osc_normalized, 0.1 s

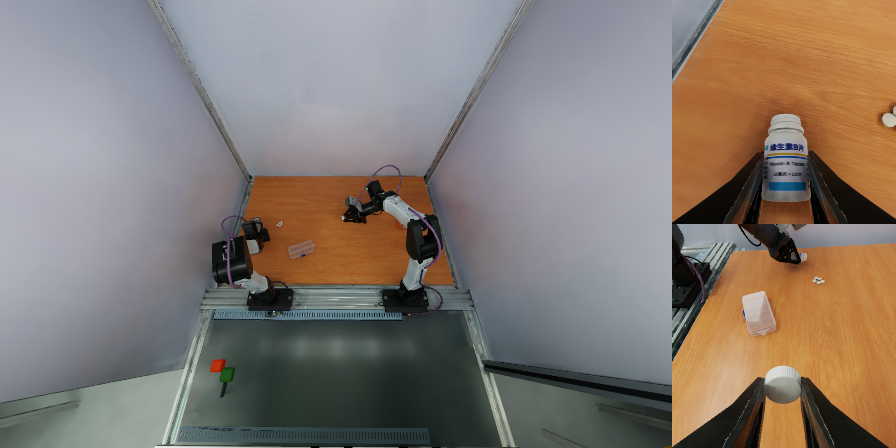R 335 -38 173, -10 85 -51, 99 7 -8, 23. L 330 410 32, 67 21 -71, 29 -96 0, 27. Camera -162 6 967, 50 0 -86, 0 -100 0

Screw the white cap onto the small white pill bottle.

[0.000, 0.000, 0.000, 0.000, 0.000, 0.000, 1.00, 0.002, -0.001, 0.007, -0.016, 0.061, 0.001, 1.00]
